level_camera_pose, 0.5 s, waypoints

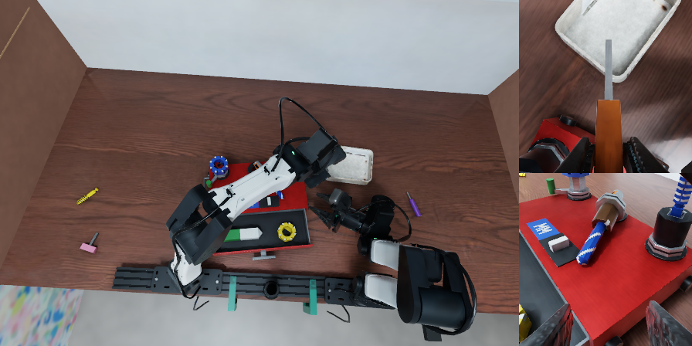R 184 830 248, -81 27 52, 54 -2 84, 45. L 182 778 336, 44 84 30, 50 5 -86, 14. Camera 931, 1 92 38, 100 -1 0
R546707312419527552554498584045 L546695334544584530550505414014

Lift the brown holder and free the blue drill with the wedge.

R546708312420527553555498584044 L571706349565576503504500400000
